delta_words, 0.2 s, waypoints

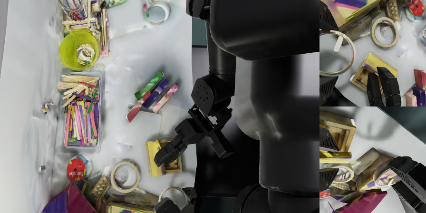R 9 1067 -7, -58 56 -59, -64 -76 -10, 35. L 40 1025 -126, -23 94 25, 75 0 67, 86. Camera 1131, 0 99 15, 100 0 0

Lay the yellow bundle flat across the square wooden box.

R right 12 away 2 tipaway 0 open 15 L right 0 tipaway 0 close 15
